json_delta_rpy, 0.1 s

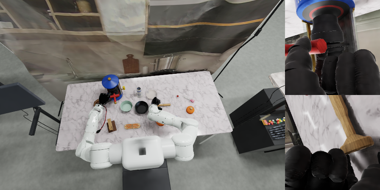R 480 -190 31, -1 -45 -89, -100 1 0, 65, tips -24 -117 208, -23 -190 196, -12 -132 120, 20 -127 119, 24 -145 107. L 573 253 125, 36 -66 -66, 91 9 40, 21, tips -10 141 207, -5 165 192, -15 134 118, 3 130 109, 11 131 104. Camera -125 -11 1367, 48 -2 -88, -9 -100 -3

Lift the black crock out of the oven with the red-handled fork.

{"right": {"position": {"x": 0.4, "y": 0.1, "z": 1.6}, "rotation": {"roll": 0.0, "pitch": -0.2, "yaw": 0.0}, "grip": 0.72}, "left": {"position": {"x": -11.2, "y": -1.5, "z": -0.6}, "rotation": {"roll": -0.1, "pitch": -0.1, "yaw": 0.0}, "grip": 0.00}}
